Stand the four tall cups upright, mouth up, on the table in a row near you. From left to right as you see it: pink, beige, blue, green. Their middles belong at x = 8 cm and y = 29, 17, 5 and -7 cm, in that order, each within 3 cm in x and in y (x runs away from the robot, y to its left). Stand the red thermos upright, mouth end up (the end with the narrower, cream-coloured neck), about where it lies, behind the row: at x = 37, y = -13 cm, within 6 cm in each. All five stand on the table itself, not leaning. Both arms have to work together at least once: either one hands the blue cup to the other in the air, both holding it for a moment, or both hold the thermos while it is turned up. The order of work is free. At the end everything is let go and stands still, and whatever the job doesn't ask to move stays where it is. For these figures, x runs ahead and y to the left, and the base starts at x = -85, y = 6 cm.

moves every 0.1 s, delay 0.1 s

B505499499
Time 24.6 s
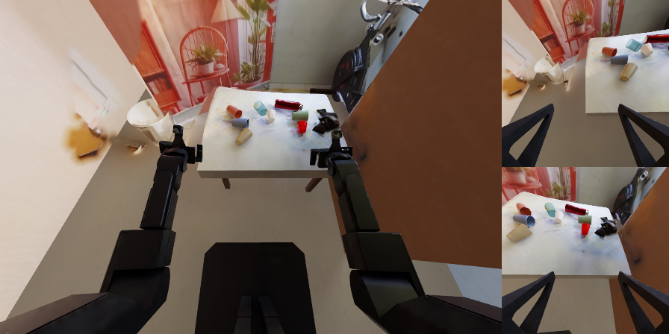C560 R579634349509555583599486498099e583607232 L436628351489552585598518501100e433606233

R501498501 B510497499
R501498501 B514496499
R500498501 B518495499
R500499501 B519495499
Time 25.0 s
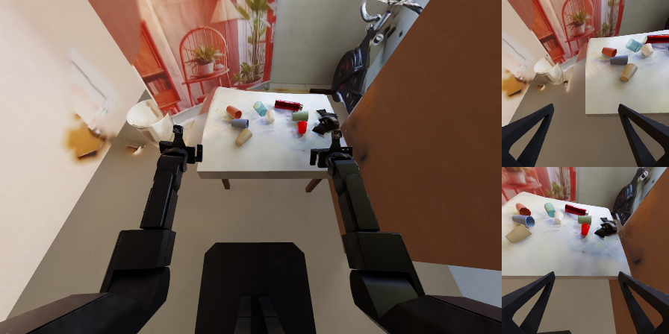C560 R579634349509555583599486498099e583607232 L436628351489552585598518501100e433606233

R501499501 B519494499
R500499501 B519494499
R500498501 B519494499
R500498501 B519494499
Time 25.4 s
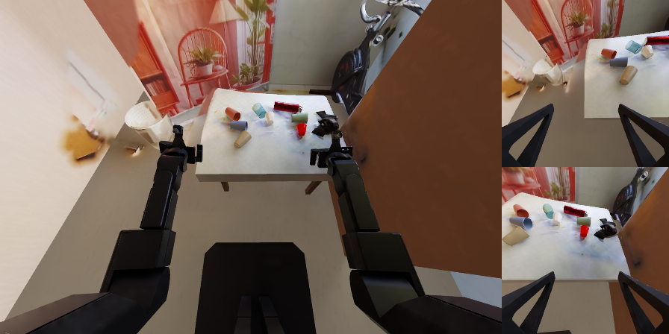C560 R577632348510555583599486498099e581606231 L435627350490552585598518501100e431605232

R500498501 B519495498
B519495499
B519495499
B519495499
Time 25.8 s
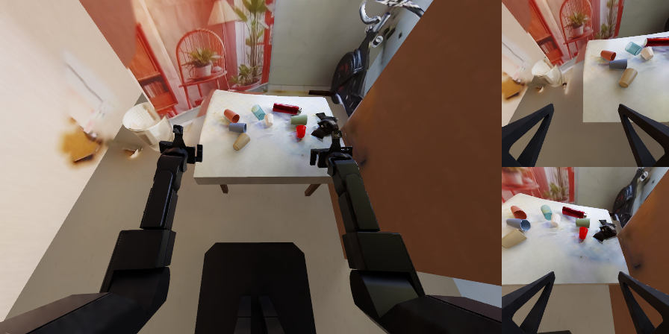C560 R577630354509555583599486498099e581603237 L434625356489552585598518501100e430603238

B519494499
B519494499
B519494499
B519494499
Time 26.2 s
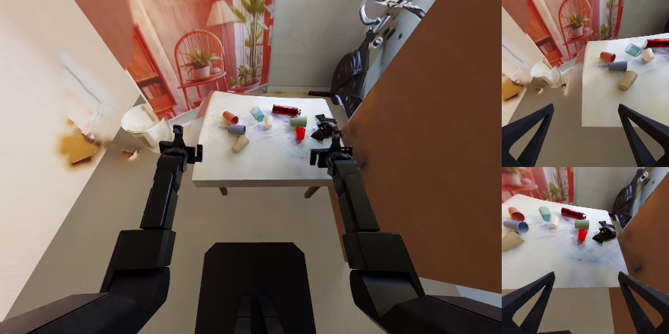C561 R579637348509555583599486498099e583610230 L437632350489552585598518501100e433609231

B519495498
B519495499
B519495499
B519494499
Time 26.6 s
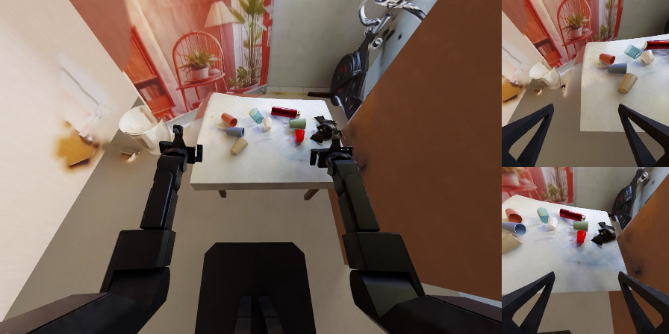C560 R575635349509555583599486499099e580608232 L433630350489552585598518502100e429608232

B519494499
B519494499
B520494499
B520495499
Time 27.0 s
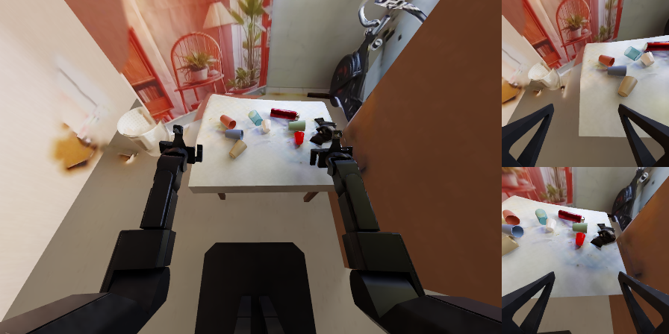C560 R576634348510555583599486498099e580608231 L433629350489552585598518501100e429607232

B520495499
B519495499
B519494499
B519494499
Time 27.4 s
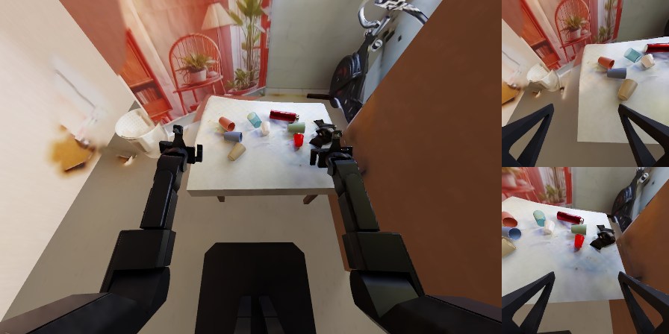C560 R575633349510555583599486498099e579606232 L433628351490552585598518501100e429606233

B519494499
B519494498
B519495498
B519495499
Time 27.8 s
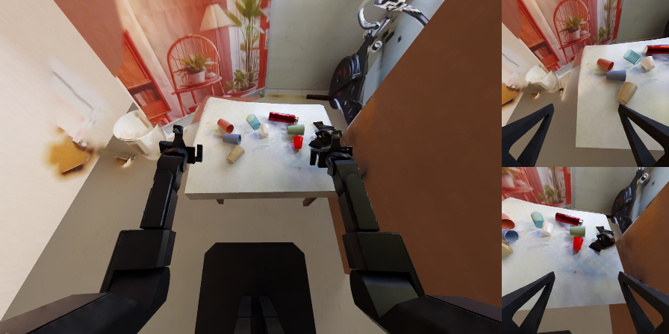C559 R577632350509555583599486499099e581605233 L434627351489552585598518502100e431605233

B519495499
B519495499
B519494499
B519494499
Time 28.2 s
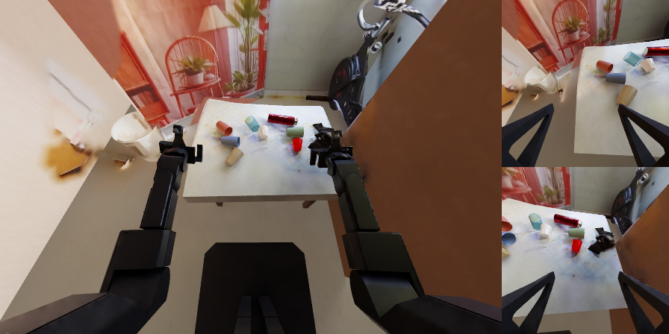C560 R575634347510555583599486498099e578607230 L432629350490552585598518501100e428607232

B519494499
B519494499
B519495499
B519495499
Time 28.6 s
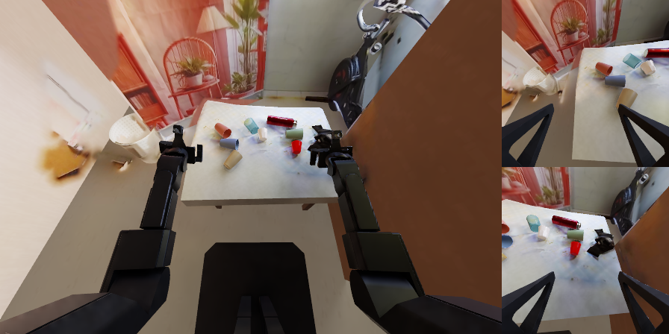C560 R579634351509555583599486498099e583607233 L437629352489552585598518502100e433607234

B519495499
B519494499
B519494499
B519494499
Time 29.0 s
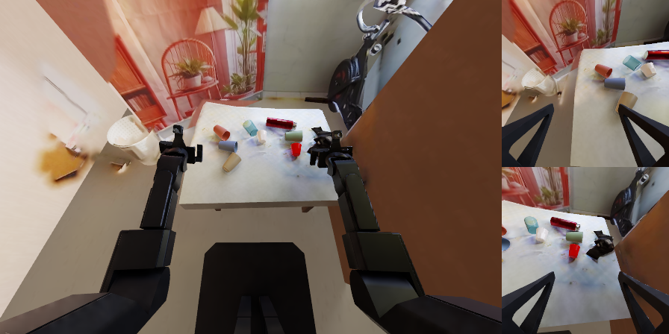C560 R577632349510555583599486498099e581605232 L435627352490552585598518501100e431605234

B520495499
B520495499
B520495498
B519494499
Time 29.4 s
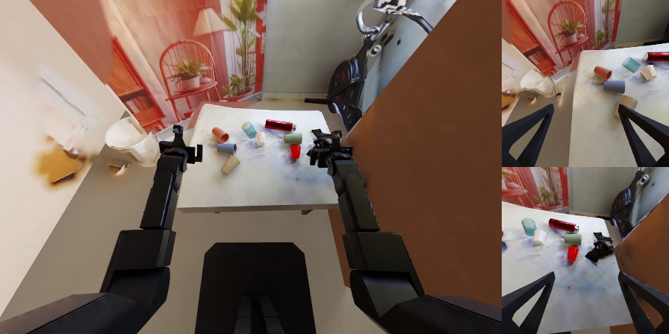C559 R578634351510555583599486498099e582607233 L436629354490552585598518501100e431607236

B519494499
B519494499
B519494499
B519495499
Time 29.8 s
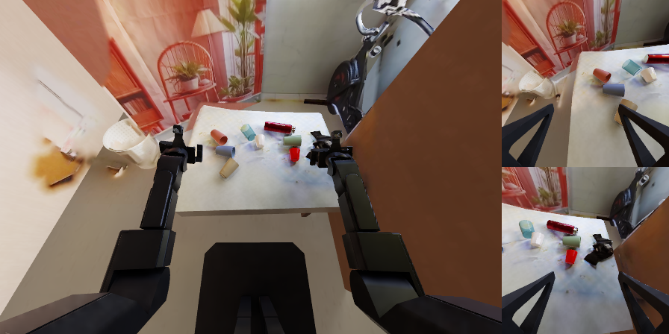C561 R575633347510555583599486498099e579606230 L432628349489552585598518501100e428606231

B519495499
B519495499
B519495499
B519494498
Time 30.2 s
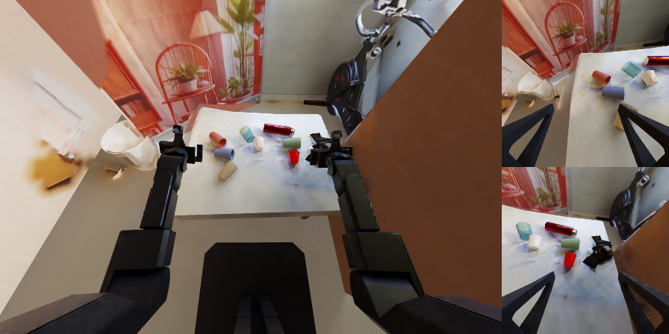C560 R576634350510555583599486498099e580607232 L434629352490552585598518501100e430606234

B519494498
B519494499
B519494499
B519495499
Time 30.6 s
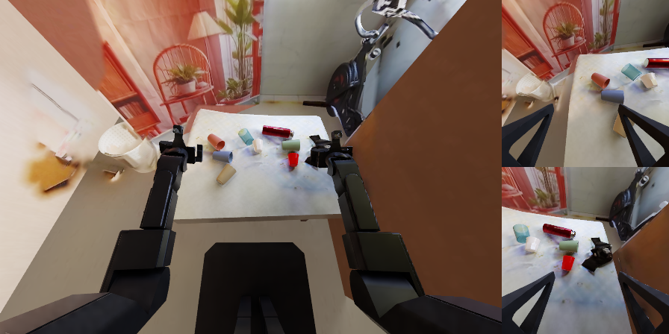C560 R578632349510555583599486498099e581605231 L435627351490552585598518501100e431605233

B519495499
B519495499
B519494499
B519494499
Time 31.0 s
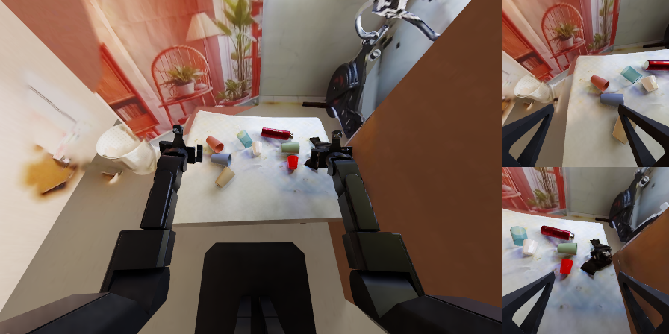C559 R579634348510555583599486497099e582608231 L437629352490552585598518500100e432607234

B519494499
B519494499
B520495499
B520495499
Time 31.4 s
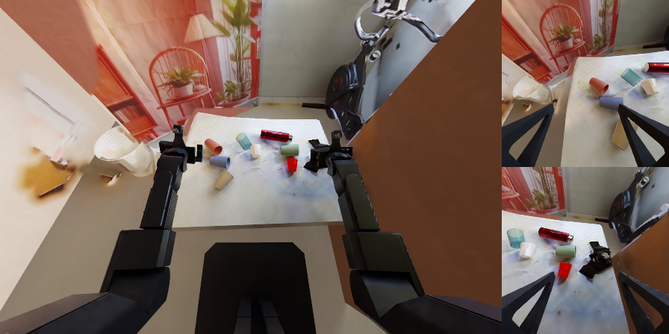C560 R579633350510555583599486498099e583606233 L437628352490552585598518501100e432606234

B520495499
B519495498
B519494498
B519494499
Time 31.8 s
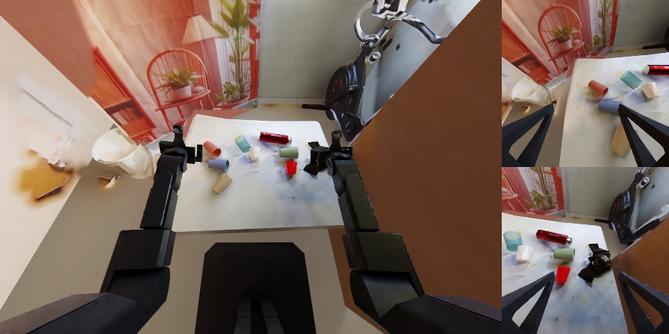C559 R577632349510555583599486498099e581605231 L435627351490552585598518501100e430605233

B519494499
B519494499
B519495499
B519495499
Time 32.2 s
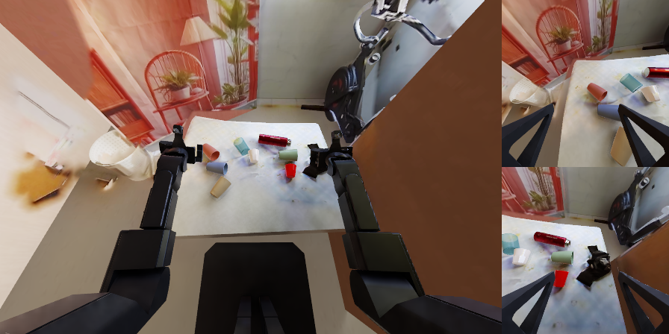C560 R576637348509555583599486498099e581610230 L434632349489552585598518502100e430609231

B519495499
B519495499
B519494499
B519494499
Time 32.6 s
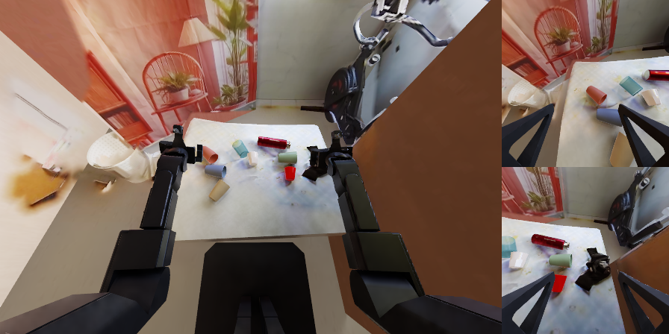C560 R580636349510555583599486497099e582609232 L437631353490552585598518500100e432609234

B519495499
B520497499
B520498499
B520499500
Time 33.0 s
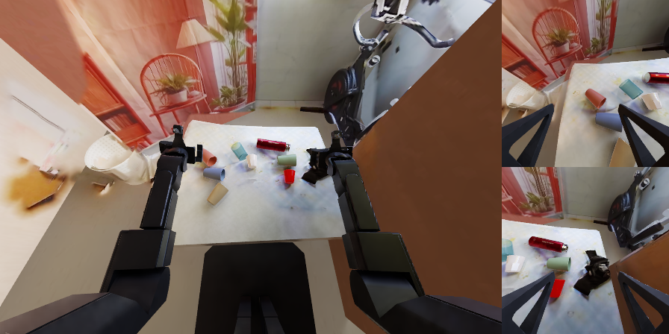C560 R577634351509555583599486499099e582607233 L434629352489552585598518502100e431607234

B520499500
B520499500
B520499500
B520500500
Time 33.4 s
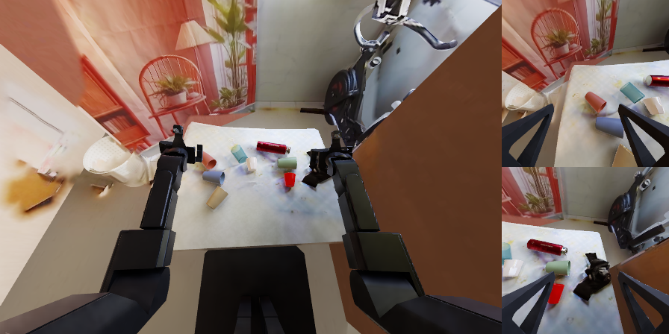C560 R576634350509555583599486499099e580607232 L433629351489552585598518502100e430606233

B520500500
B520500500
B520499500
B520499500
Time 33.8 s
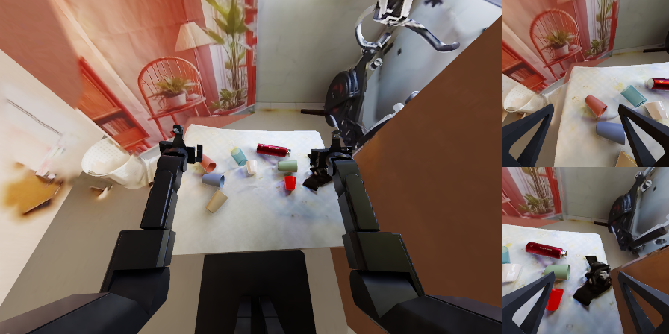C560 R577634348509555583599486499099e581607230 L434629349489552585598518502100e431606231

B520499500
B520499500
B520499500
B520499500
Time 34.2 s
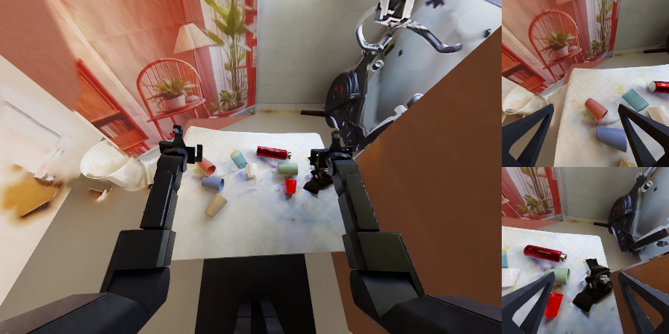C560 R578637349510555583599486498099e582610231 L436632352490552585598518501100e431609233

B520499500
B520500500
B520500500
B520500500
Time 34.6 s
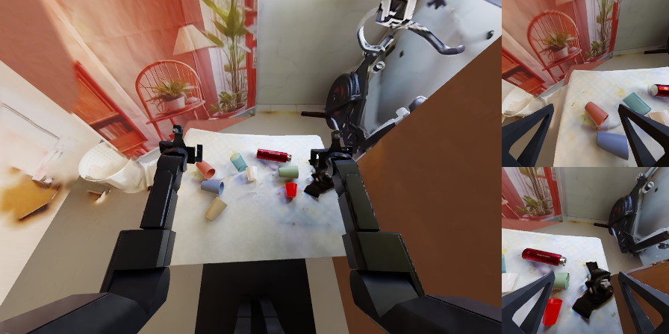C560 R581632351509555583599486498099e585606234 L438627353489552585598518502100e435605234

B520499500
B520499500
B520499500
B520499500
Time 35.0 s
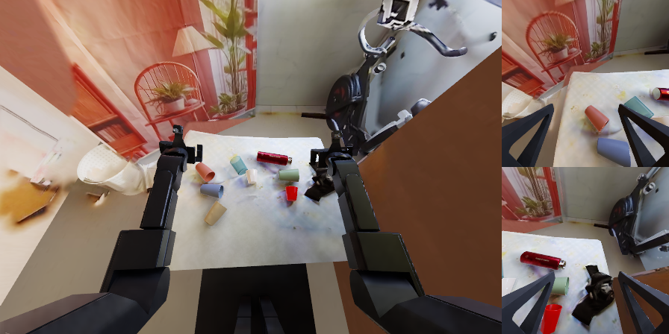C561 R575637346510555583599486497099e578610229 L433632349490552585598518500100e428610231

B520499500
B520499500
B520499500
B520500500
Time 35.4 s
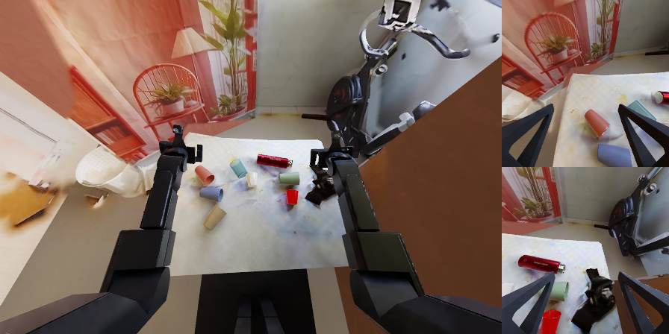C560 R574634344510555583599486498099e578607227 L432629347490552585598518501100e427607229

B520500500
B520500500
B520499500
B520499500
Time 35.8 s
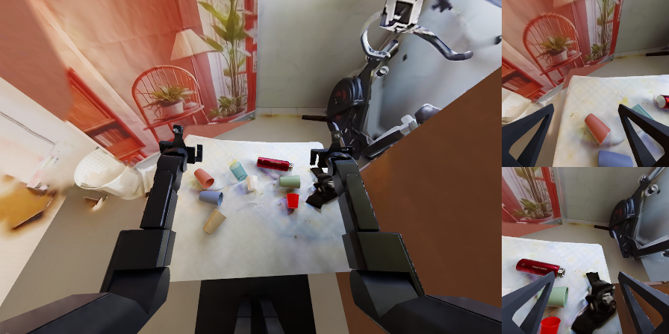C560 R579638349510555583599486497099e582611232 L437633352490552585598518501100e432611234

B520499500
B520499500
B520499500
B520499500
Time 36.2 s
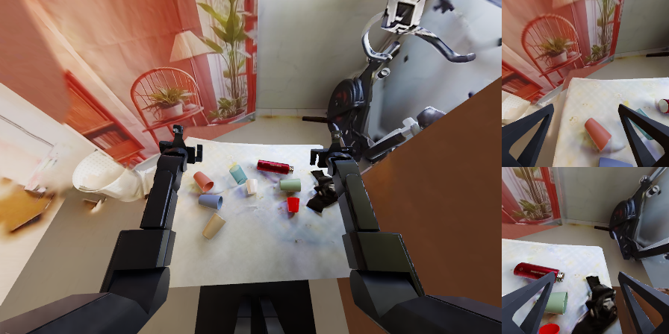C559 R578633351508555583599486500099e583607234 L435628351488552585598518503100e433606233

B520499500
B520500500
B520500500
B520500500
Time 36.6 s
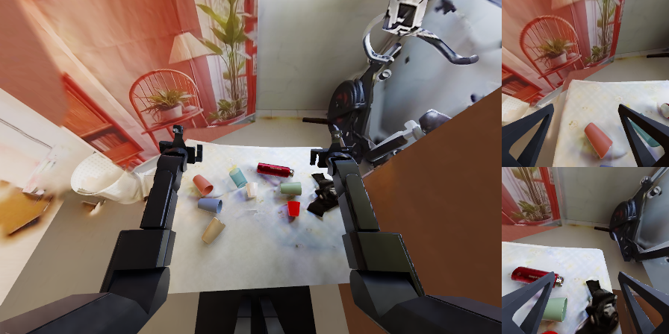C560 R577634349509555583599486498099e581607231 L434629351489552585598518501100e430606232

B515499500
B510499500
B505499500
hold
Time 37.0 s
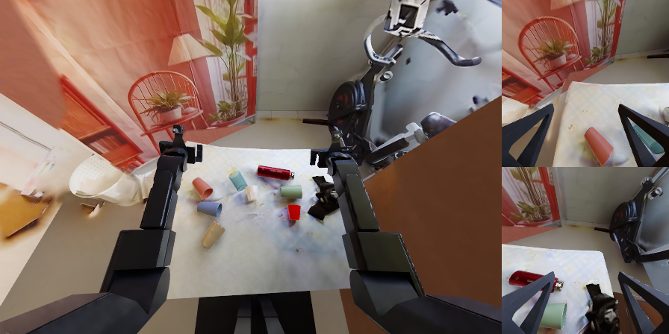C559 R580631352511555583599486496099e582604234 L437626356491552585598518500100e431604238

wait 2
R498502500 L501503497499503502500
R495503500499499500500 L501506494499505503500
R492507500497496498500 L500511492497511508500
R488511500496493496500 L500516489494517512500
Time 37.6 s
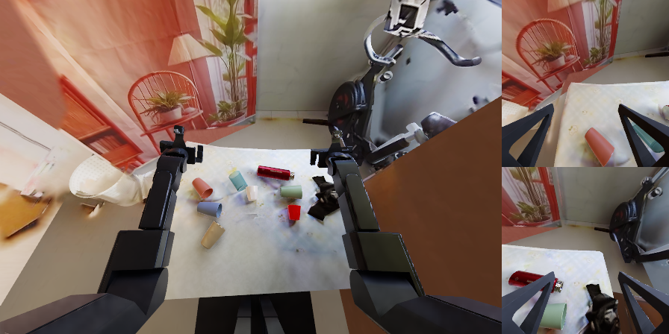C560 R575634350509556583599485499099e580606233 L434629351493552585598520496100e427605233

R486515500494489494500 L498520489494519515500
R490518500492487492500 L497521489494520516500
R495519502491487491500 L500526488492521515500
R493520502491486491500 L499525489493520515500
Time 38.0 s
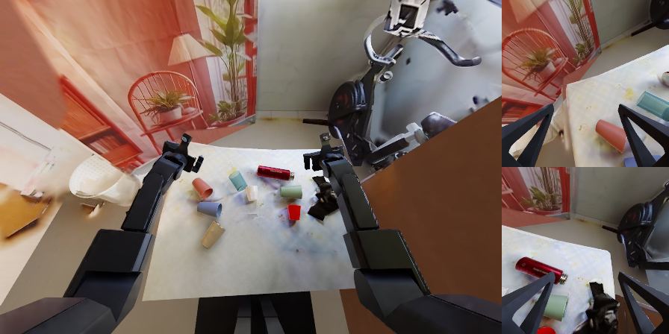C560 R567638349500562579596479517099e583605235 L435635347506558581587537467100e414600233

R490522501492485491500 L497523492493520515500
R491524500492486491500 L498520494494521515500
R492526500491486490500 L496519495495520516500
R491526500491485490500 L496522492494520515500
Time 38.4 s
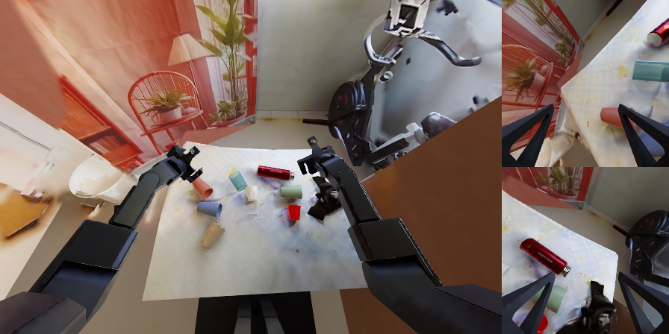C560 R562645349492569572589473537099e588603240 L436643343516566573566548442100e405594237

R492526500492485491500 L498523491493521514500
R493527499492486491500 L495521492493520515500
R493527498492486490484 L495519493494520515495
R491525499492486490484 L496519492494520515495
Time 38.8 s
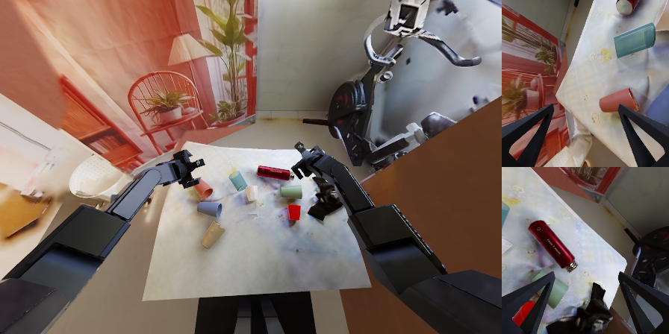C560 R555654349484578560572468561095e590599250 L437653339523578559530552420099e398587245

R492524499492486490492 L495519491493520515500
R492524499493485490500 L495518491494521514500
R492524498493485490500 L494516493494521515500
R491523498492486491500 L493517491493520515500
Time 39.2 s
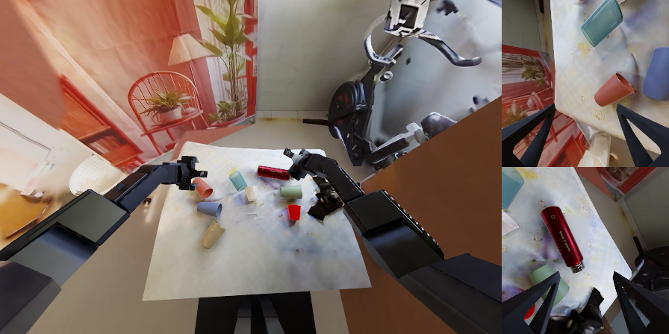C560 R548662348482585549552465578083e590596259 L437661335523587544492547412095e396581255

R489522498493486491500 L495515493494520514500
R485520499493486491500 L494514492494520515500
R480519497493487492500 L494514492494521515500
R481518498494488493500 L496513493494521514500
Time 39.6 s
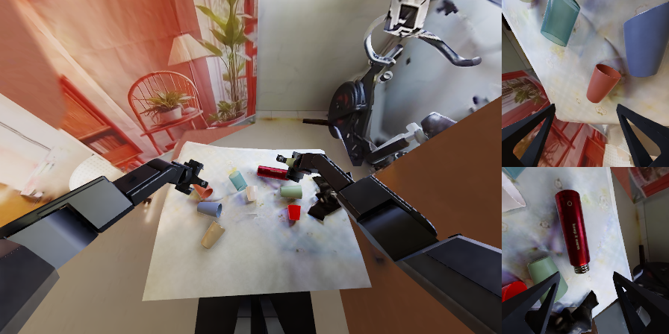C560 R545670348485591538530467590083e587592269 L436667331515594530457534416095e397577265

R485517498495491495500 L496515492495518513500
R489517498497495495500 L500516492495517511500
R491514497498498497500 L503516491496511506500
R491511496 L502513496499505503500
